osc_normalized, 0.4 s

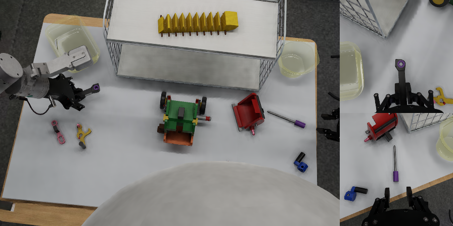R 429 -316 67, 21 64 -74, 95 -31 1, 31. L 443 307 54, 25 -41 -88, -85 -52 1, 11. Camera 96 34 1021, 32 4 -95, 11 -99 0

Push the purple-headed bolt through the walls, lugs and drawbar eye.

[0.001, 0.000, -0.011, 0.002, 0.002, -0.004, 0.13, 0.000, 0.000, 0.000, 0.000, 0.000, 0.000, 1.00]
